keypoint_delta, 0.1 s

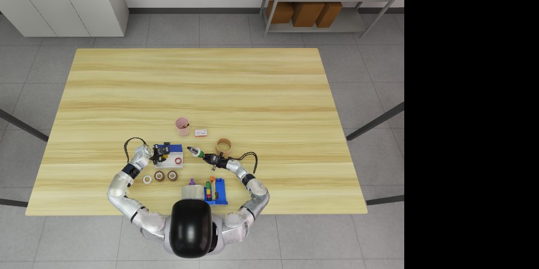R 22 1023 322, -82 39 41, -36 19 -91, 20. L -186 985 316, 35 91 20, -30 -10 95, 34. Camera 1101, 0 92 40, 100 0 0

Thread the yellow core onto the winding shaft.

R500500500492504482507496518 L497492496540479505541475520
